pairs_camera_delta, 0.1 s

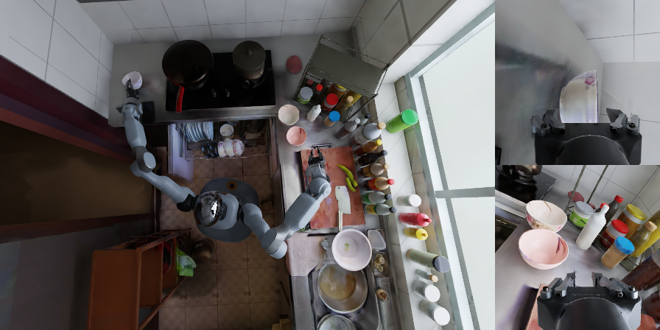R 399 -92 1255, 13 -69 71, 89 -23 -39, 27. L -774 -544 1440, -26 -78 56, -14 -55 -82, 81. Camera 1366, -1 -18 -98

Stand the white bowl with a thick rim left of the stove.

R: position x=+0 y=+0 z=+0 rotation rx=+0.0 ry=-0.1 rz=+0.0 grip=+1 | L: position x=-1 y=+1 z=+1 rotation rx=-0.4 ry=-0.1 rz=+0.0 grip=+1
